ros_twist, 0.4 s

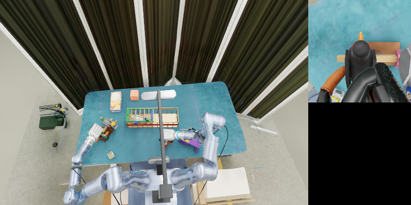R 260 -63 149, -51 17 -84, 28 96 2, 30, tips -37 93 116, -59 118 140, -43 77 79, -57 76 66, -73 78 57. L 367 459 138, 10 13 -99, 86 -51 2, 49, tips 15 88 126, 34 135 143, 30 84 80, 44 81 69, 59 84 56. Camera -103 22 1354, 51 -1 -86, -6 -100 -2

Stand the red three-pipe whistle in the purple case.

right_twist: {linear: {x: 0.003, y: 0.000, z: -0.033}, angular: {x: 0.02, y: 0.06, z: -0.06}}
right_gripper: {position: 0.035}
right_thumb: {thumb_x: -0.001, thumb_y: -0.002, thumb_z: 0.002}
right_index: {index_x: 0.000, index_y: 0.000, index_z: 0.000}
right_middle: {middle_x: 0.000, middle_y: 0.000, middle_z: 0.000}
right_ring: {ring_x: 0.000, ring_y: 0.000, ring_z: 0.000}
right_little: {little_x: 0.000, little_y: 0.000, little_z: 0.000}
left_twist: {linear: {x: 0.000, y: 0.000, z: 0.000}, angular: {x: 0.00, y: 0.00, z: 0.00}}
left_gripper: {position: 0.000}
left_thumb: {thumb_x: 0.000, thumb_y: 0.000, thumb_z: 0.000}
left_index: {index_x: 0.000, index_y: 0.000, index_z: 0.000}
left_middle: {middle_x: 0.000, middle_y: 0.000, middle_z: 0.000}
left_ring: {ring_x: 0.000, ring_y: 0.000, ring_z: 0.000}
left_little: {little_x: 0.000, little_y: 0.000, little_z: 0.000}
